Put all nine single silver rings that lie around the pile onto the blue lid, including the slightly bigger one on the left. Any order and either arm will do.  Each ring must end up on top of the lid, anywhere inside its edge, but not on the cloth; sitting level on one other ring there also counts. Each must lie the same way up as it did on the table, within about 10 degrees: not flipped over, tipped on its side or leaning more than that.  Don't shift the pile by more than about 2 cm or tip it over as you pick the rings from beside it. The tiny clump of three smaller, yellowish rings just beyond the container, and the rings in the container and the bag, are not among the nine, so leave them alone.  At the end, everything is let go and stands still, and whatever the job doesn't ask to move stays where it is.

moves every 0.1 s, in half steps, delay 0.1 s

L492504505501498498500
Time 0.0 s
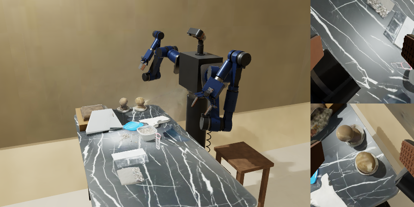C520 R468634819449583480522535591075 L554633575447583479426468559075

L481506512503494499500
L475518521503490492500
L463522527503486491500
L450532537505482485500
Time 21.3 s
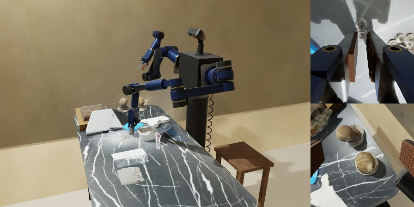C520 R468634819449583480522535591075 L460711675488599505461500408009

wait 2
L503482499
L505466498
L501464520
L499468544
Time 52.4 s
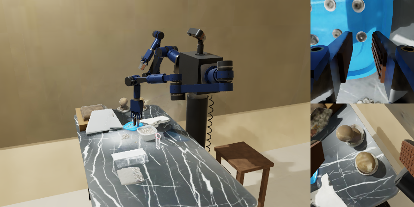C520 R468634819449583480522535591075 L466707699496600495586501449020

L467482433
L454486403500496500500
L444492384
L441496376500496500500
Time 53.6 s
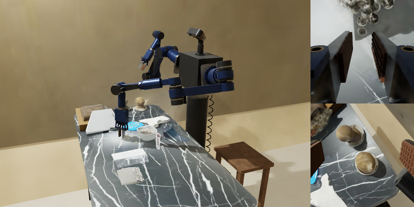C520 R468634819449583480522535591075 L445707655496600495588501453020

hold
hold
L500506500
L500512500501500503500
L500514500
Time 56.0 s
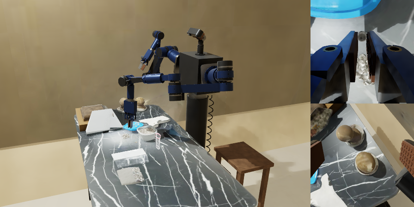C520 R468634819449583480522535591075 L459703685496600495588501453009

L524524556499502502500
L512514526
L504504506
hold
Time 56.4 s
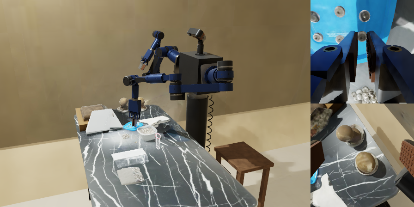C520 R468634819449583480522535591075 L463706696495600495588502452009

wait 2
L499508502
L501516504
L501514503502500501500
L501512503
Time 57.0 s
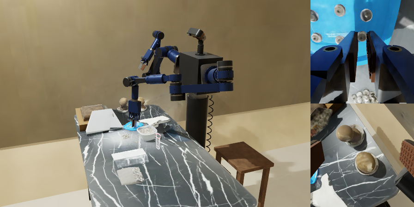C520 R468634819449583480522535591075 L463708696495600495588502453009

L501506498500498500512
L500502500500500500512
L500500500500500500508
hold
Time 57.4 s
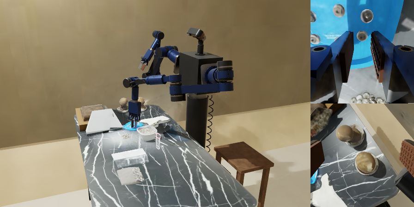C520 R468634819449583480522535591075 L463709696495600496588503453019

hold
hold
L501486503
L502474501
L501458503499502497500
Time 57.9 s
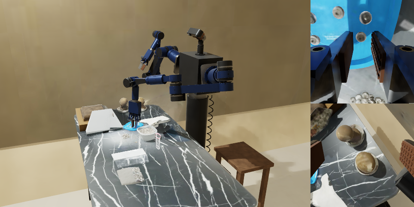C520 R468634819449583480522535591075 L463708696495600496588502453019

L501444503
L501434504500500500534
L503428503499500502534
L501438503499500502540
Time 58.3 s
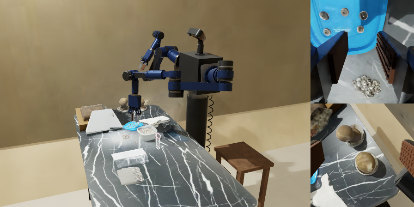C520 R468634819449583480522535591075 L464695696496600495588501453039

L502452501500500500528
L500476500500500500518
L497494501500500500507
hold
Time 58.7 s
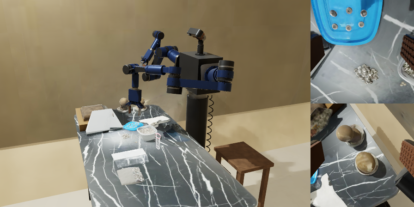C520 R468634819449583480522535591075 L464687697496600495588501453074

hold
hold
hold
hold
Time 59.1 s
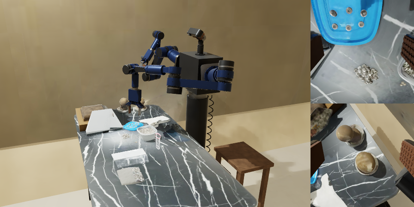C520 R468634819449583480522535591075 L464687697496600495588501453074

hold
hold
hold
hold
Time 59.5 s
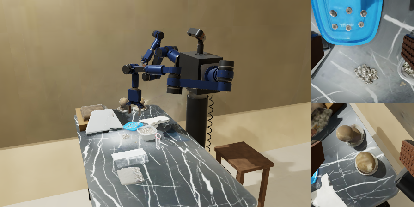C520 R468634819449583480522535591075 L464687697496600495588501453074

hold
hold
hold
hold
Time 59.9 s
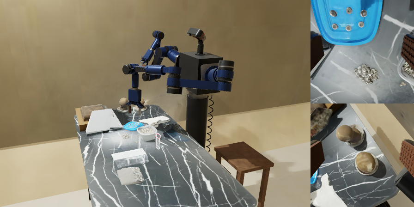C520 R468634819449583480522535591075 L464687697496600495588501453074

hold
hold
hold
hold
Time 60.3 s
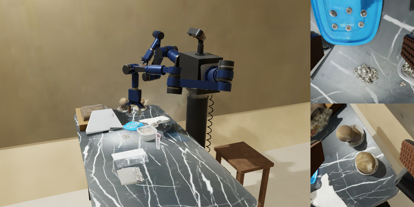C520 R468634819449583480522535591075 L464687697496600495588501453074

done
